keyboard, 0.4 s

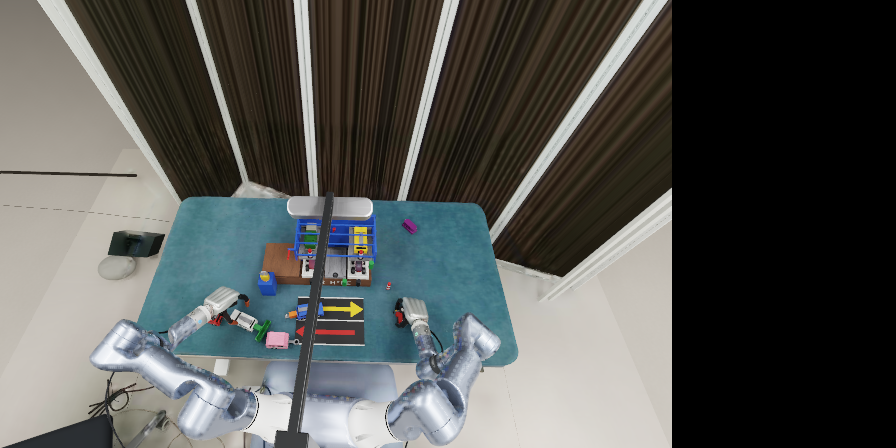R 229 1264 452, -67 74 5, 7 -1 100, 51, tips -24 91 115, -39 132 135, -34 77 77, -48 82 64, -65 80 58. L -335 1206 442, 46 86 -21, 42 0 91, 60, tips -4 89 128, 11 137 149, 13 82 72, 32 78 72, 49 80 66. Camera 1273, 0 82 57, 100 0 0

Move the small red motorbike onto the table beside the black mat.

R> x15 L> a9 f7 s1 x1
